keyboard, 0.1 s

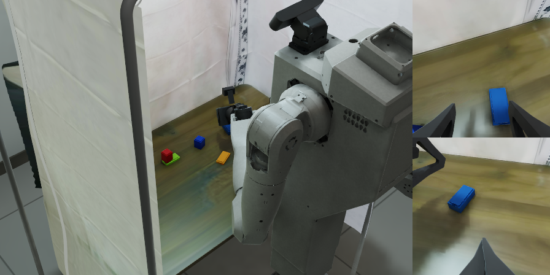R 228 1475 1763, -70 47 54, 61 0 79, 0. L 71 1456 1775, -29 57 76, 94 3 34, 54. Camera 1570, 0 66 75, 100 0 0

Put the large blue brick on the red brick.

L> d2 f6
